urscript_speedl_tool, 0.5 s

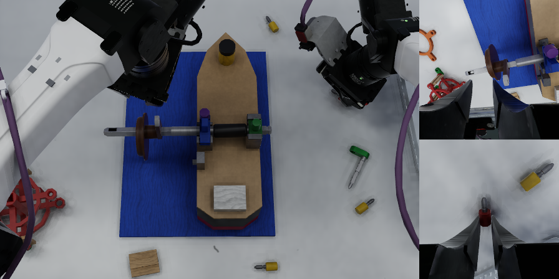R 248 843 417, -24 94 23, 59 -4 80, 14. L -90 667 337, -5 93 35, 94 17 -31, 25. Camera 860, 1 93 37, 100 -1 0

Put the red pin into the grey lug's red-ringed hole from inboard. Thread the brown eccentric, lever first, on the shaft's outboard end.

speedl(in_tool([0.000, 0.000, 0.000, 0.00, 0.00, 0.00]), a=5) # right
rq_move(255) # right
speedl(in_tool([0.014, -0.011, 0.009, -0.05, -0.05, -0.38]), a=5) # left
rq_move(180) # left
